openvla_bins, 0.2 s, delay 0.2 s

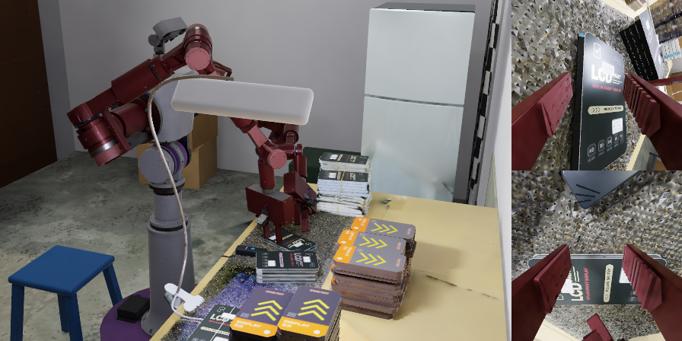R 54 206 1811, 10 90 42, -69 -24 68, 44. L 148 176 1892, -3 83 -56, -51 -49 -71, 45. Camera 865, 0 -94 -34

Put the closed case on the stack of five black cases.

128 131 132 128 128 128 122 126 132 129 128 128 128 122
